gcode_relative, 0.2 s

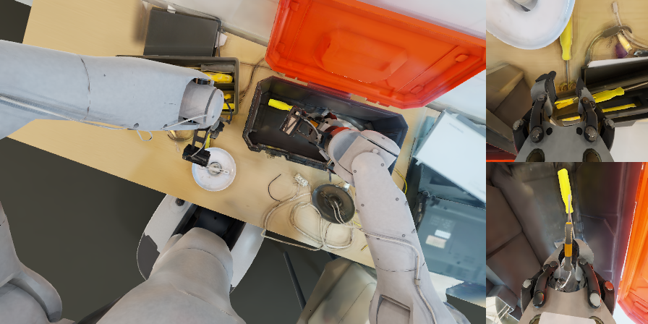R 516 -44 113, 22 33 -92, 97 5 25, 12. L 348 214 79, -16 -3 -99, -21 98 0, 33. Camera 373 93 770, -9 -4 -100, 53 -85 -1

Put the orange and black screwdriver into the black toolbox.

T1 G91 G1 X3.8 Y5.2 Z-27.0 A-0.3 B-0.3 C0.8 S0.0
T2 G91 G1 X0.0 Y0.0 Z0.0 A0.0 B0.0 C0.0 S33.7
